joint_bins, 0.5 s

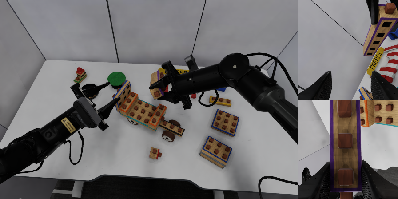R joints 23 97 -82 50 56 32, 338 -9 273, 17 77 -62, -42 -51 -75, 31. L joints -20 67 -27 30 -36 24, 314 125 282, 79 -60 -9, -46 -51 -73, 46. Camera 20 -8 695, 56 4 -83, 7 -100 0

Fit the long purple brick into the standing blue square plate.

141 126 142 152 113 121 0 131 162 128 136 85 152 122
